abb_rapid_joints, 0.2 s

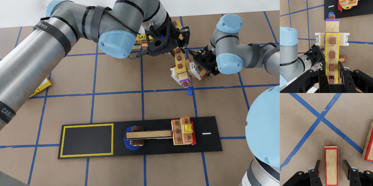R joints 83 -58 97 -131 -90 223, 642 -316 21, 1 0 -100, 76 65 1, 54. L joints -113 -118 -72 -67 64 -207, 584 -145 270, 0 -49 -87, -1 87 -49, 31. Camera 197 -27 807, 40 4 -92, -3 -100 -6
T_ROB_R: MoveAbsJ [83.2,-58.4,97.3,-130.5,-89.7,223.0], vmax, fine, tool0;
T_ROB_R: g_MoveTo 54.0;
T_ROB_L: MoveAbsJ [-112.9,-118.0,-72.3,-67.2,63.8,-206.7], vmax, fine, tool0;
T_ROB_L: g_MoveTo 31.5;

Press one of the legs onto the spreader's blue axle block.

T_ROB_R: MoveAbsJ [83.2,-57.9,97.5,-131.1,-89.7,223.1], vmax, fine, tool0;
T_ROB_R: g_MoveTo 49.8;
T_ROB_L: g_MoveTo 0.2;
